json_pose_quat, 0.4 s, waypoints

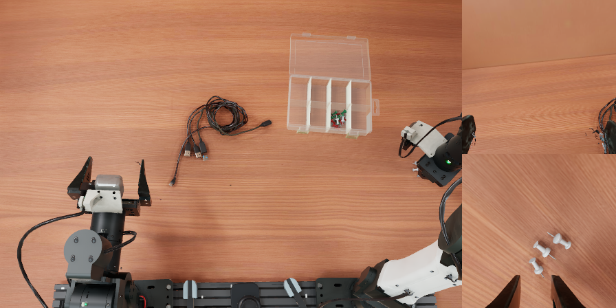R 259 -410 38, -2 1 -100, 67 -74 -2, 23. L 244 240 173, 100 -3 -9, -4 -99 -13, 93. Camera 43 19 881, 30 1 -96, -1 -100 -1
{"right": {"position": [0.259, -0.410, 0.038], "rotation": [0.007, -0.933, -0.359, 0.009], "gripper": 0.023}, "left": {"position": [0.244, 0.240, 0.173], "rotation": [0.034, -0.735, 0.060, -0.674], "gripper": 0.093}}

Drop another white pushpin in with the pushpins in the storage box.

{"right": {"position": [0.255, -0.413, 0.014], "rotation": [0.007, -0.929, -0.370, 0.007]}, "left": {"position": [0.244, 0.240, 0.174]}}
